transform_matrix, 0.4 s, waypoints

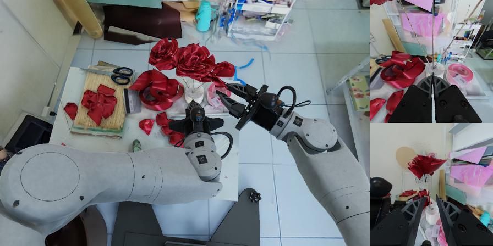R 571 -30 155, 48 88 -7, 87 -48 -7, 29. L 559 45 79, 87 16 -46, 18 -98 0, 0. Camera 269 41 734, 32 3 -95, 11 -99 1
right matrix: 0.098 0.874 0.476 0.571 0.025 -0.480 0.877 -0.030 0.995 -0.074 -0.069 0.155; gripper: 0.029
left matrix: 0.450 0.181 0.874 0.559 0.080 -0.984 0.162 0.045 0.889 -0.003 -0.457 0.079; gripper: 0.000

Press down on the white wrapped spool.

right matrix: 0.098 0.874 0.475 0.570 0.025 -0.479 0.877 -0.030 0.995 -0.074 -0.069 0.155; gripper: 0.028
left matrix: 0.449 0.184 0.874 0.560 0.079 -0.983 0.166 0.046 0.890 -0.005 -0.456 0.079
